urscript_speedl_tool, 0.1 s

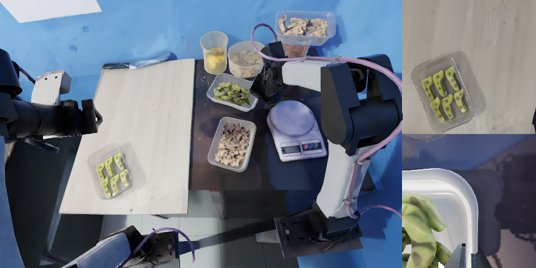R 141 660 480, -18 92 35, 85 33 -42, 3. L -324 384 240, -6 88 47, 99 1 11, 90. Camera 703, -10 89 45, 99 11 0

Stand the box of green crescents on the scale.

speedl(in_tool([-0.003, 0.002, 0.004, 0.00, -0.01, 0.05]), a=5) # right
rq_move(255) # right
speedl(in_tool([0.000, 0.000, 0.000, 0.00, 0.00, 0.00]), a=5) # left
rq_move(0) # left
